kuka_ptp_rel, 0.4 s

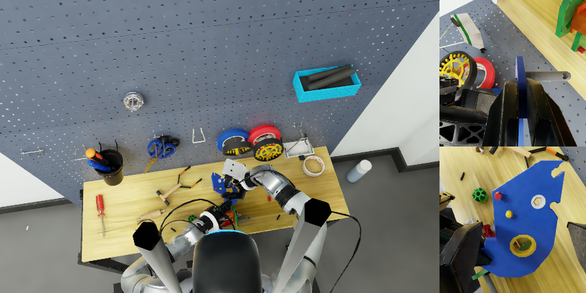R joints -71 -40 61 23 47 34 42, 329 -27 163, 10 66 -75, 94 -31 -15, 72. L joints -27 34 -53 -5 83 3 -11, 277 -31 135, 64 -67 -37, 5 52 -85, 6. Camera 6 17 1128, 43 -3 -90, -4 -100 1

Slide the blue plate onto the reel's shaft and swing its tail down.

R: PTP_REL {A1 0.52, A2 2.46, A3 0.03, A4 2.38, A5 -0.60, A6 -0.85, A7 -1.04}
R: GRIP(72.6)
L: GRIP(0.0)
